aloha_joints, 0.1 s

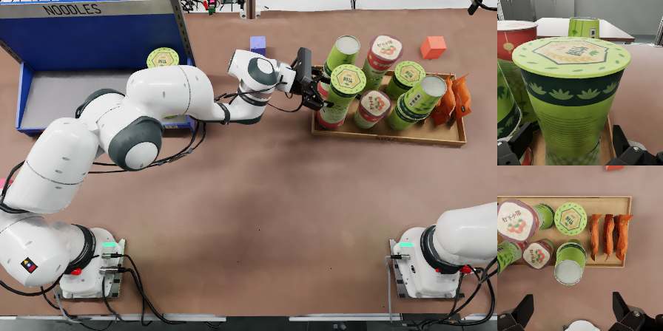R joints -4 2 -3 -89 2 82 -3, 522 -570 441, -15 4 -99, -7 -100 -3, 90. L joints -43 60 -16 -64 -83 146 113, 484 -254 155, -9 -93 -37, -100 8 4, 90. Camera -91 13 1034, 35 1 -94, 0 -100 -1
[-0.754, 1.054, -0.279, -1.112, -1.441, 2.556, 1.974, 1.00, -0.066, 0.034, -0.044, -1.559, 0.034, 1.435, -0.044, 1.00]

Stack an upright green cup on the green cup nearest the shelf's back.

[-0.776, 1.136, -0.284, -0.995, -1.435, 2.552, 1.973, 1.00, -0.066, 0.034, -0.044, -1.559, 0.034, 1.435, -0.044, 1.00]
